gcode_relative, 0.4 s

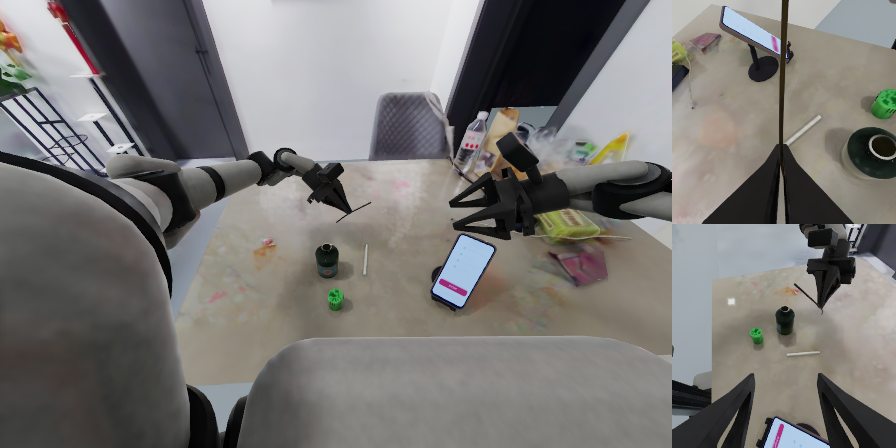R 354 -158 268, 20 83 -53, 97 -23 1, 56. L 489 29 156, -44 -69 -57, -69 67 -29, 3. Base. Camera 64 58 543, 70 0 -72, -1 -100 -1

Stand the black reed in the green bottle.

T1 G91 G1 X0.0 Y0.0 Z0.0 A0.0 B0.0 C0.0 S56.3
T2 G91 G1 X-18.8 Y16.7 Z20.3 A-6.2 B11.7 C7.2 S0.0
